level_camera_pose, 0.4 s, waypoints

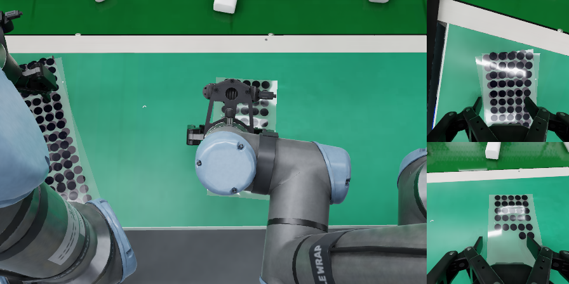R 47 838 322, 8 87 48, 100 -4 -8, 87. L -338 841 375, 5 100 1, 97 -5 25, 88. Camera 860, 2 94 34, 100 -2 0
R512710331508587548600496492087 L415710344505600501597495525088

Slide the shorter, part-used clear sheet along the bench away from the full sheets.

R511713331508587550600496492087 L414714345504600501597496525088
